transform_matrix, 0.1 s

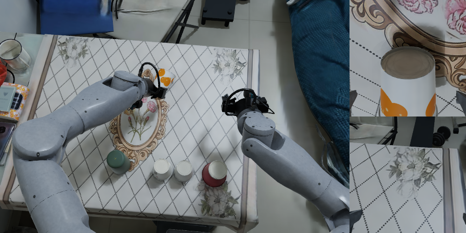R 514 -140 183, 76 4 -65, 5 -100 0, 81. L 580 154 78, 46 -31 -83, 36 92 -14, 82. Camera 92 44 1095, 34 3 -94, 8 -100 0
right matrix: 0.645 0.054 0.762 0.514 0.035 -0.999 0.040 -0.140 0.763 0.001 -0.646 0.183; gripper: 0.081
left matrix: -0.813 0.358 0.460 0.580 0.233 0.923 -0.307 0.154 -0.534 -0.143 -0.833 0.078; gripper: 0.082

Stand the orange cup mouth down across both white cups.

right matrix: 0.644 0.051 0.763 0.514 0.035 -0.999 0.038 -0.141 0.764 0.002 -0.645 0.183; gripper: 0.083
left matrix: -0.815 0.350 0.463 0.588 0.225 0.926 -0.303 0.151 -0.534 -0.143 -0.833 0.063; gripper: 0.083
